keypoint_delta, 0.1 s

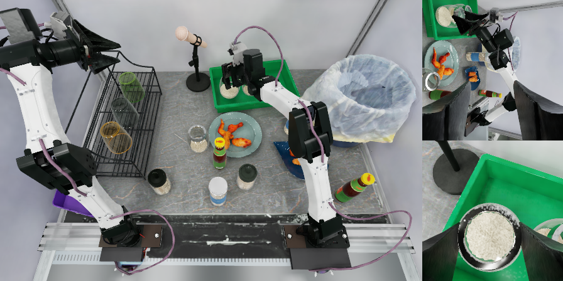R 61 725 723, -46 41 78, 87 2 50, 66. L -282 440 539, 69 30 66, 39 -92 1, 48. Camera 860, -2 87 50, 100 3 0

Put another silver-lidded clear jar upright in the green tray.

R498515501484500491521496513 L500500500498504500502495500
